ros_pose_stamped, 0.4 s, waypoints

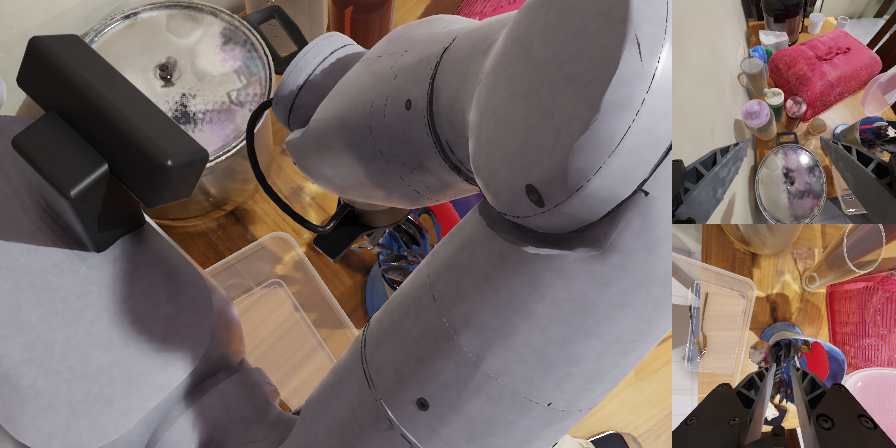R 277 -22 207, 23 1 -97, 97 2 23, 16. L 353 293 419, 54 -17 -82, -27 -96 2, 83. Camera -38 -258 971, 33 32 -89, 70 -72 0
right_pose: {position: {x: 0.2768, y: -0.0217, z: 0.2073}, orientation: {x: 0.695, y: 0.709, z: 0.085, w: 0.082}}
right_gripper: {position: 0.0159}
left_pose: {position: {x: 0.3529, y: 0.2929, z: 0.4193}, orientation: {x: 0.946, y: -0.130, z: 0.294, w: 0.050}}
left_gripper: {position: 0.0826}

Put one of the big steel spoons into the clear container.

right_pose: {position: {x: 0.2809, y: -0.0229, z: 0.1807}, orientation: {x: 0.698, y: 0.707, z: 0.082, w: 0.079}}
right_gripper: {position: 0.0148}
